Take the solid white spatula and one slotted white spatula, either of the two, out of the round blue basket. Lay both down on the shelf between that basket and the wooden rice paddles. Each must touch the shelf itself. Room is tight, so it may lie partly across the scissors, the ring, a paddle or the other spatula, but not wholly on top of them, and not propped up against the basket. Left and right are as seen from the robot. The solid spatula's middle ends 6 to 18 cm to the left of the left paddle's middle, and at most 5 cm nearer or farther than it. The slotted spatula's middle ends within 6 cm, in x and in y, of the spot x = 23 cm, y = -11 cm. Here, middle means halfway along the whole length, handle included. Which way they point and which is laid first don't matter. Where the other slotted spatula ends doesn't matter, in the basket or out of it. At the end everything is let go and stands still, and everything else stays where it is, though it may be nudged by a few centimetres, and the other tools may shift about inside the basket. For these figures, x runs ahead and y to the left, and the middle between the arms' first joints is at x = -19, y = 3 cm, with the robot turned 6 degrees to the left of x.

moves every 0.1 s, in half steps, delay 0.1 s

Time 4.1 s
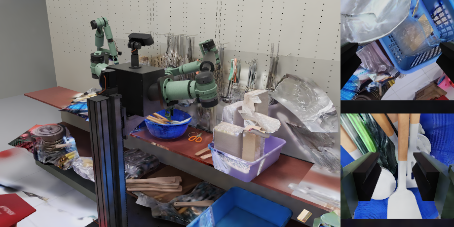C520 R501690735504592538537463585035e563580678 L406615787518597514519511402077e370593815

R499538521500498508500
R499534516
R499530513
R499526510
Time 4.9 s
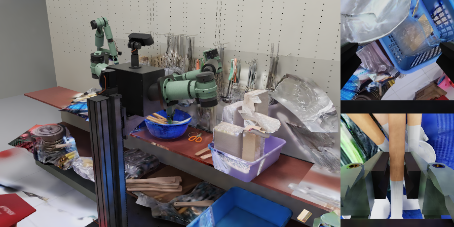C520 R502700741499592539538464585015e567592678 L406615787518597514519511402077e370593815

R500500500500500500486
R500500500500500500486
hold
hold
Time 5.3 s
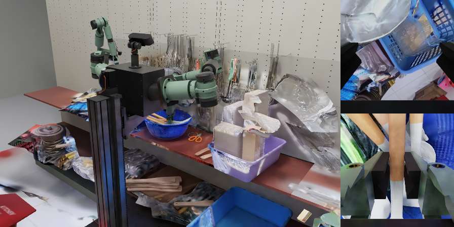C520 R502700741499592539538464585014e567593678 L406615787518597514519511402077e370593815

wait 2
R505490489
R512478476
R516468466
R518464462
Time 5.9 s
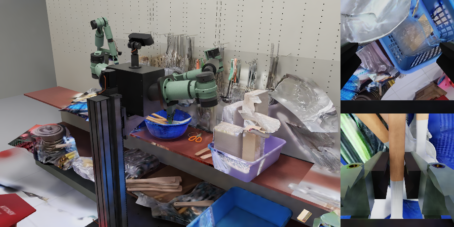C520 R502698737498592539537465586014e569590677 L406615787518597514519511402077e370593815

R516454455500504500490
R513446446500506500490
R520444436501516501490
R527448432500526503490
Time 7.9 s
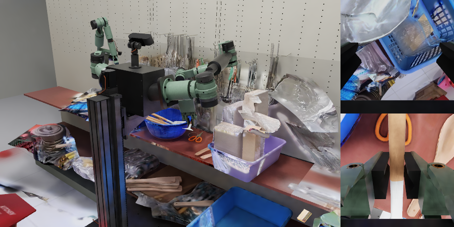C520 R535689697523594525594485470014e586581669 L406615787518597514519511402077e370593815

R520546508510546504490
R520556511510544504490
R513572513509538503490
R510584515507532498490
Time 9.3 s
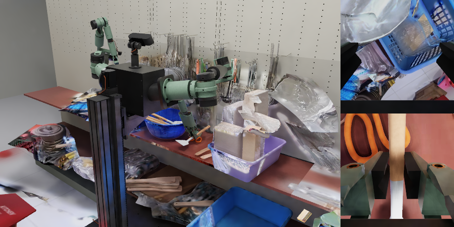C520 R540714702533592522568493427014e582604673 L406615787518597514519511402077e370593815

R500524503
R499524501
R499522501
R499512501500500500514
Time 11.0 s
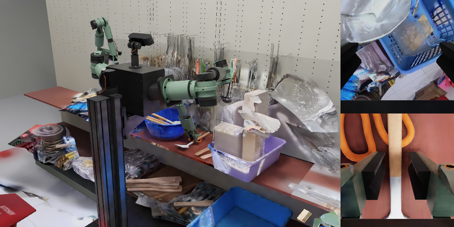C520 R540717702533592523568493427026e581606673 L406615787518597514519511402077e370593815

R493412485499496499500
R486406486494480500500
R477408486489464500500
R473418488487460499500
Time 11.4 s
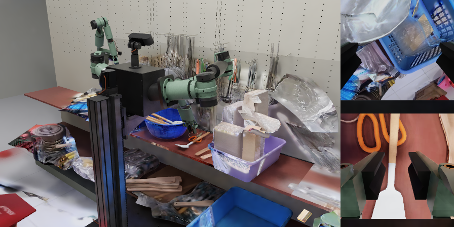C520 R537699698531592523576491436026e582593673 L406615787518597514519511402077e370593815

R469428489487456499500
R467438493487454499500
R466444498487454499500
R460450506491452497500
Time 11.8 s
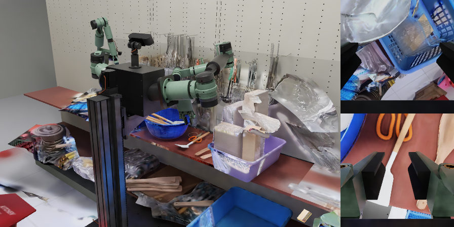C520 R530685696525594522593484467026e582581672 L406615787518597514519511402077e370593815

R458458512493452496500
R455468520494454494500
R452474526494454494500
R447482532497452494500
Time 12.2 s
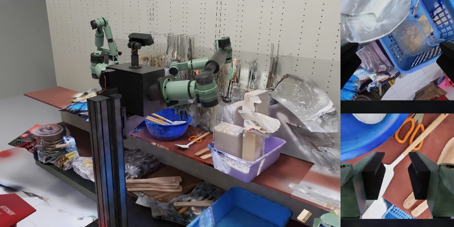C520 R522676700520595524598479504026e578575672 L406615787518597514519511402077e370593815

R445488539501452493500
R444494543501452493500
R446498547501452493500
R448502553503452494500
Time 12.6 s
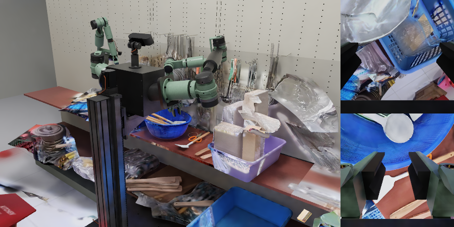C520 R510674708515594530588474540026e571575674 L406615787518597514519511402077e370593815

R450506554504452496500
R454510559504452496500
R456514563503452497500
R460520567504454499500
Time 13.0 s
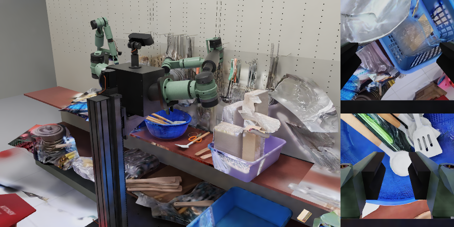C520 R499675721505593536565469569026e567577676 L406615787518597514519511402077e370593815

R461524571504454499500
R466524567504456499505
R470522563504460501505
R478518548501472501505
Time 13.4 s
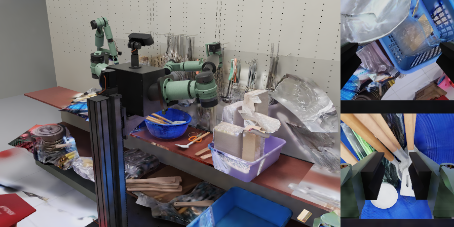C520 R491680736493592539536466587028e567584678 L406615787518597514519511402077e370593815

R485514533501482501500
R492506514500490500500
R497502503
hold
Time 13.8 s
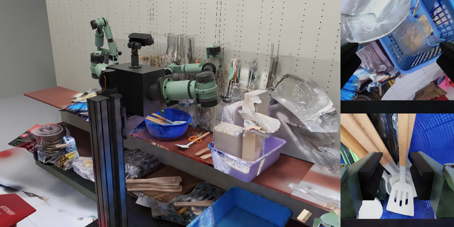C520 R488682742488592538525465590030e566589678 L406615787518597514519511402077e370593815

hold
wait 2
R489510511
R479518522501498501500
R469528529500496503500
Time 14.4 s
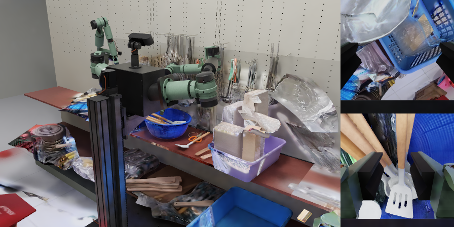C520 R486683744488592538525465591030e564590679 L406615787518597514519511402077e370593815

R462536536500496503500
R472534529
R483532517
R490532513
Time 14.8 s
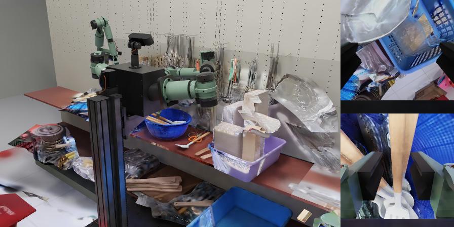C520 R480690750485591538523466591030e558596681 L406615787518597514519511402077e370593815

R492530511
R496516507500498500470e497524500
R499504501500498500470e504514499
R500502500500500500481
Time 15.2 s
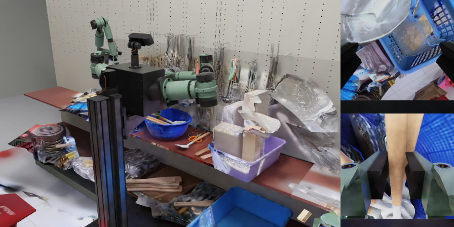C520 R478695752485591538522465591018e555601681 L406615787518597514519511402077e370593815

R500500500500500500484
R500500500500500500484
R500500500500500500484
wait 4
R496484493
R494466486500500497490
R490448479498500493490
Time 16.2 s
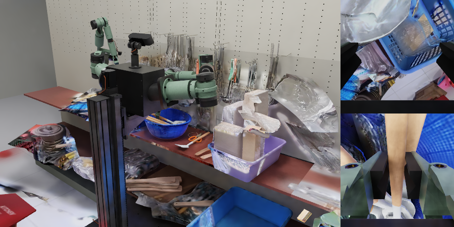C520 R478693751486591538521465591016e555600681 L406615787518597514519511402077e370593815

R487438473500500492490
R491440458498498490490
R495448442494494489490
R512460416488488486490
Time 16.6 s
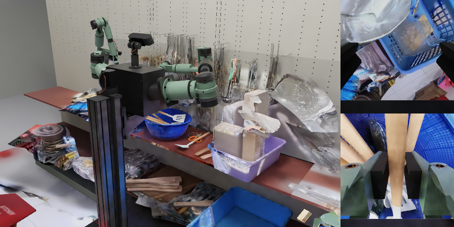C520 R477681743492593536519466592016e554590681 L406615787518597514519511402077e370593815

R528470394484482485490
R552484395484474487490
R575494403486470489490
R591500412486470492490
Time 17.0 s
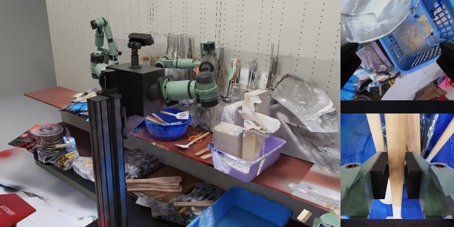C520 R483676721496597525500475597016e560582679 L406615787518597514519511402077e370593815

R596506418486468492490
R601512422486468492490
R601514425487466493490e591508463
R604526433489466489490
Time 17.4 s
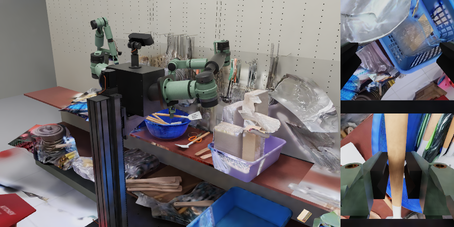C520 R504677704498599514473486595016e579581673 L406615787518597514519511402077e370593815

R604540439488468486490
R603554449488468483490
R601564459490466482490
R593576468493468482490
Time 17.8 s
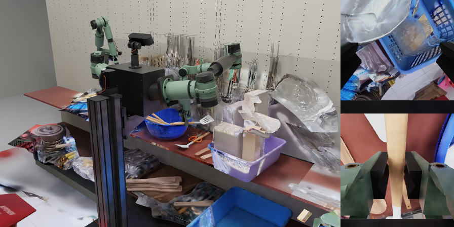C520 R527687691507600505448499585016e592584666 L406615787518597514519511402077e370593815

R587586473493472482490
R561590486494480486490
R534592500496486490490
R516570504498490493490
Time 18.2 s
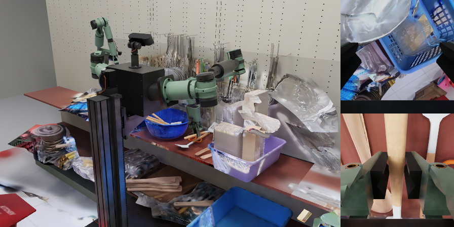C520 R544705687518598503433510574016e597592665 L406615787518597514519511402077e370593815

R506550503
R503524503
R501506501
hold
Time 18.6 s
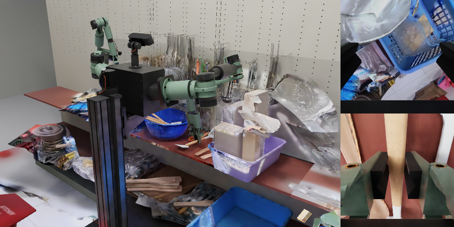C520 R545714688520598503432512572016e595599666 L406615787518597514519511402077e370593815

hold
R500514500499498499490
R500528500
R500532500
R500532500
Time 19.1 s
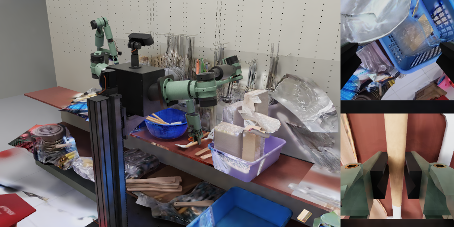C520 R545718688521598503431513571016e594601666 L406615787518597514519511402077e370593815

R499518499
R499504499
hold
hold
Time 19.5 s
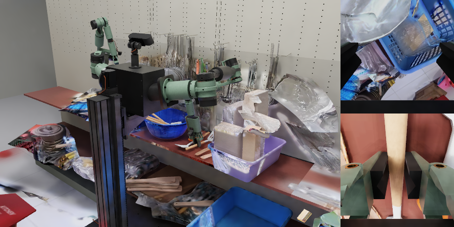C520 R545721688521598502430513571016e594604667 L406615787518597514519511402077e370593815

hold
R501502501500500500514
R503502500500500500512
R497480500500500500510
R492460500
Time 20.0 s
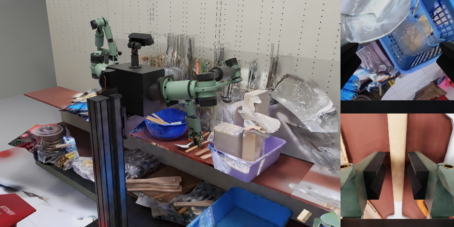C520 R545721688521598503430513571025e593603667 L406615787518597514519511402077e370593815

R486436495
R481418490
R473404476
R466394461
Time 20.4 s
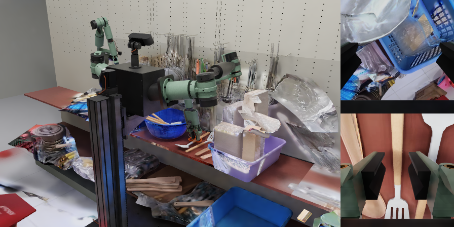C520 R540706686521598503430513570026e592594668 L406615787518597514519511402077e370593815

R464398457
R467404457
R476428468
R483448478
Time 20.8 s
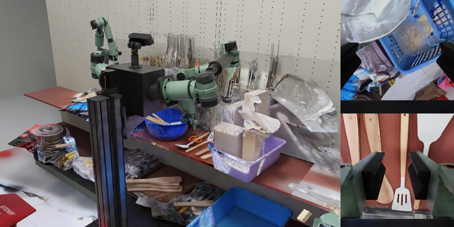C520 R533685677521598503430513570026e589580668 L406615787518597514519511402077e370593815

R491474489
R499494499
hold
hold
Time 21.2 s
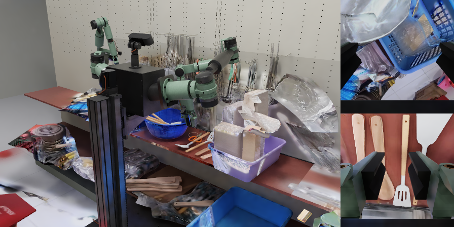C520 R531680674521598503430513570026e587575667 L406615787518597514519511402077e370593815

hold
hold
hold
hold
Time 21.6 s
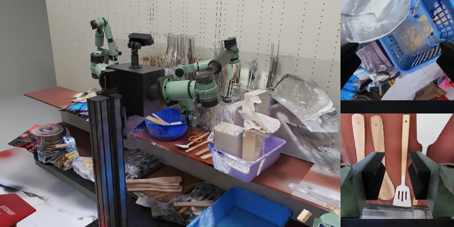C520 R531680674521598503430513570026e587575667 L406615787518597514519511402077e370593815

hold
hold
hold
hold
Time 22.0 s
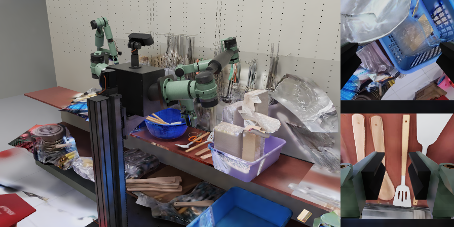C520 R531680674521598503430513570026e587575667 L406615787518597514519511402077e370593815

hold
hold
hold
hold
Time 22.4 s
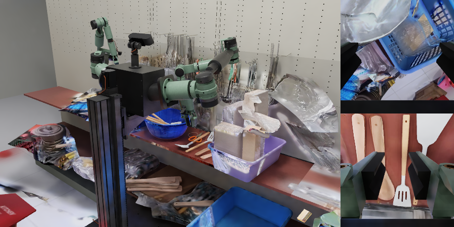C520 R531680674521598503430513570026e587575667 L406615787518597514519511402077e370593815

done
